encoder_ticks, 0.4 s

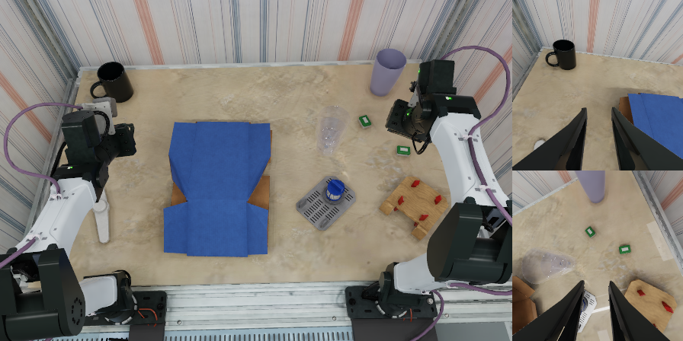R joints -6 83 74 -50 -1 16, 363 -345 201, 51 -4 -86, -34 -93 -16, 30. L joints 5 69 42 -4 11 -7, 378 304 190, 85 -11 -52, -1 -98 19, 31. Camera -169 -2 936, 50 0 -87, -2 -100 -1
1979,2997,2890,1482,2034,2232,30,2100,2839,2523,2005,2177,1967,31

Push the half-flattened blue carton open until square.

2035,2923,2812,1428,1912,2177,30,2151,2904,2592,1926,2375,1928,30
